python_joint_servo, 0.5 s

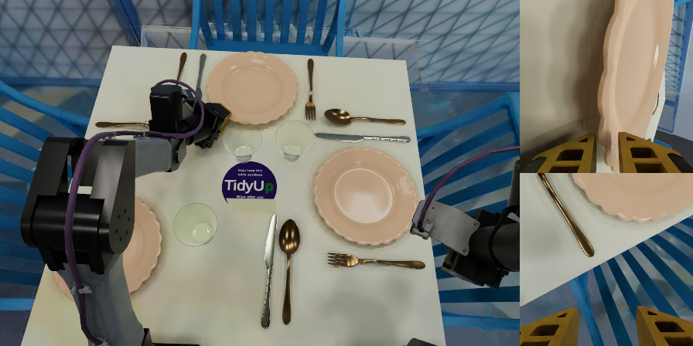R joints -17 65 57 -72 0 -79, 191 -289 161, 16 -6 -98, 87 -46 17, 34. L joints -3 127 67 22 32 -67, 515 116 28, 64 -56 -53, 39 -35 85, 10. Camera 93 25 698, 38 1 -92, 2 -100 0
right.servo_j([-0.295, 1.131, 0.988, -1.256, 0.004, -1.385])
right.gripper.move(0.034)
left.servo_j([-0.046, 2.217, 1.161, 0.383, 0.553, -1.166])
left.gripper.move(0.010)

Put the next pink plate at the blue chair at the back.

left.servo_j([-0.047, 2.214, 1.159, 0.372, 0.540, -1.171])
left.gripper.move(0.009)
